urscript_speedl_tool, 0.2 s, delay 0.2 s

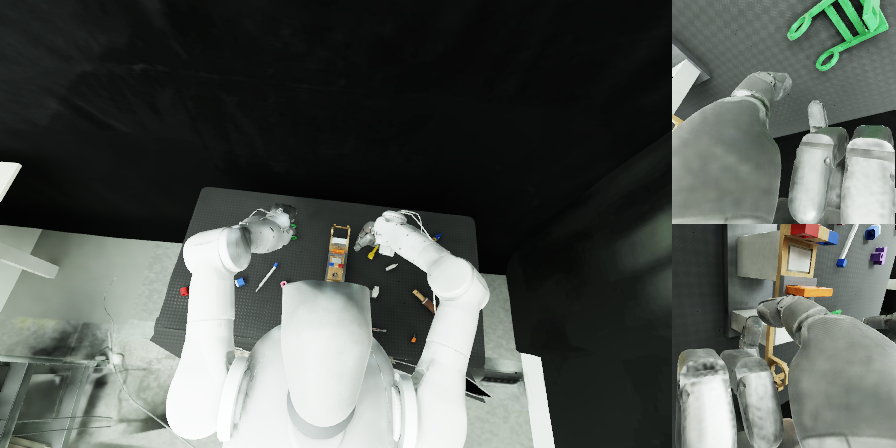R 98 1123 433, -52 74 -43, -36 -65 -67, 4, tips -36 -91 189, -34 -98 189, -21 -77 97, -3 -80 91, 17 -87 79. L -142 1142 532, 2 100 0, -14 0 99, 27, tips -43 83 194, -42 116 194, -20 80 100, 0 82 92, 19 85 84. Camera 1242, 2 90 43, 100 -2 0

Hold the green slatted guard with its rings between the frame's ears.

speedl(in_tool([0.000, 0.000, 0.000, 0.00, 0.00, 0.00]), a=5) # right
rq_move(243) # right
set_thumb([0.000, 0.000, 0.000]) # right
set_index([0.000, 0.000, 0.000]) # right
set_middle([0.000, 0.000, 0.000]) # right
set_ring([0.000, 0.000, 0.000]) # right
set_little([0.000, 0.000, 0.000]) # right
speedl(in_tool([-0.003, -0.007, 0.001, 0.00, 0.00, 0.00]), a=5) # left
rq_move(180) # left
set_thumb([0.000, 0.000, 0.000]) # left
set_index([0.000, 0.000, 0.000]) # left
set_middle([0.000, 0.000, 0.000]) # left
set_ring([0.000, 0.000, 0.000]) # left
set_little([0.000, 0.000, 0.000]) # left
